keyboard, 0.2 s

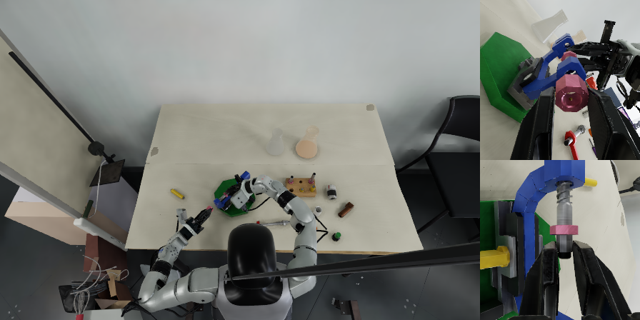R -70 944 440, -78 62 9, -51 -71 49, 12. L -148 950 367, 68 -2 73, 40 -82 -40, 24. Camera 1053, -2 85 53, 100 3 0

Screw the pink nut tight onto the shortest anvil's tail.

R> d1 w1 x12 L> x24
